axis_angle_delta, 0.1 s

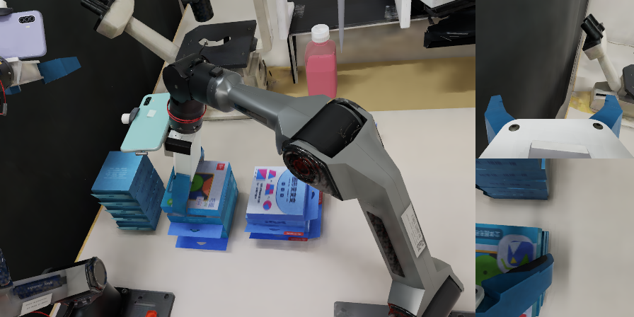R 230 133 102, 3 36 -93, 100 -1 3, 114. L 350 409 323, 84 25 -49, 31 -95 4, 128. Camera -256 -188 761, 62 26 -74, 16 -97 -21

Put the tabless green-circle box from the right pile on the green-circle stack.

right position: 0.0 0.0 0.1; rotation: 0.61 0.73 0.30 1.8; gripper: 8.0
left position: 0.0 0.0 0.0; gripper: 12.8
